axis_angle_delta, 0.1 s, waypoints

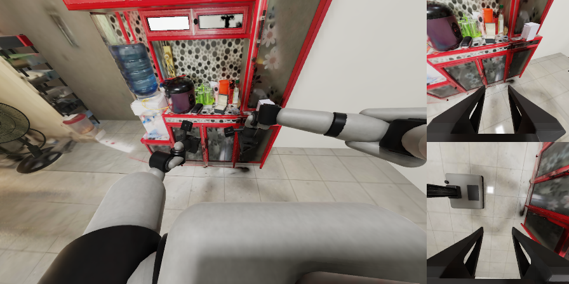R 466 -69 142, 0 17 -99, 100 4 0, 54. L 506 163 165, 85 -34 -40, -37 -93 0, 43. Base. Camera 65 57 588, 70 3 -71, 1 -100 -3

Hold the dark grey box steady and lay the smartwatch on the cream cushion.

right position: 0.0 0.0 0.0; rotation: 0.99 0.03 -0.17 0.5; gripper: 5.4
left position: 0.0 0.0 0.1; rotation: -0.73 -0.05 -0.68 0.4; gripper: 4.5
base: 1.5 -0.1 0.0
